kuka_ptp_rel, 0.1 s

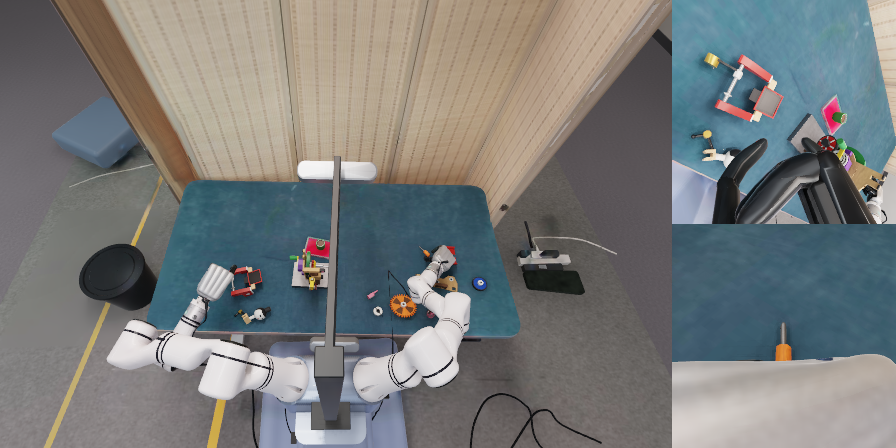R joints 38 -106 39 -47 -17 54 -28, 519 -416 19, 68 42 -60, 58 -81 9, 30, tips -25 95 122, -43 119 146, -35 73 84, -48 74 69, -61 80 56. L joints -18 -72 8 -77 100 100 33, 349 352 212, 45 -36 -82, 60 -56 58, 34, tips 28 90 117, 53 122 138, 44 73 82, 57 75 69, 70 80 55. Camera -156 -2 1303, 54 -1 -84, -1 -100 1

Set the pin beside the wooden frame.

R: PTP_REL {A1 0.36, A2 -0.01, A3 0.29, A4 0.54, A5 0.69, A6 -0.87, A7 -0.41}
R: GRIP(29.7)
L: GRIP(39.5)
